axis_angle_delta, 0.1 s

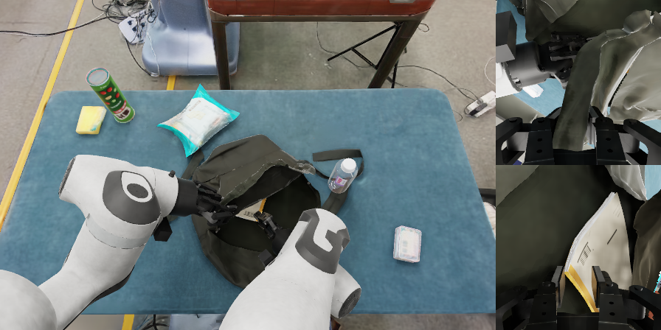R 395 -46 40, 64 47 -61, 49 36 79, 26. L 391 34 209, 2 -72 -69, 80 43 -42, 12. Camera 207 -12 867, 40 0 -92, -3 -100 -1

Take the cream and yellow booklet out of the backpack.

right position: 0.1 -0.1 0.1; rotation: 0.34 0.10 -0.93 0.5; gripper: 2.6
left position: 0.0 0.0 0.0; rotation: 0.04 0.60 0.80 0.1; gripper: 0.0
